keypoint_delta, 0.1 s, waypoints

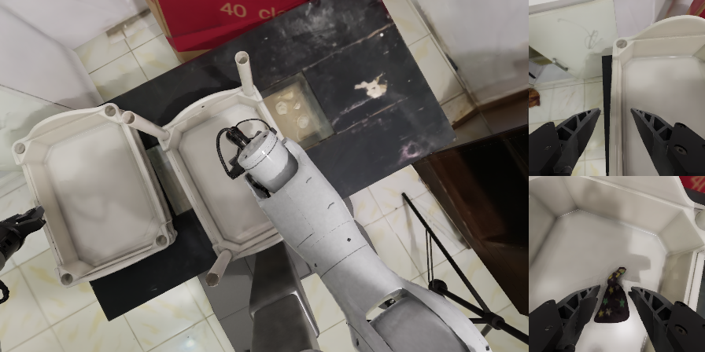R -47 699 96, -25 94 24, 69 0 72, 49. L -548 625 -59, -24 87 44, 92 7 38, 47. Camera 767, 0 100 4, 100 0 0

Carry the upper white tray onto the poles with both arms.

R508481495498500496503500504 L498501503504500501496500498
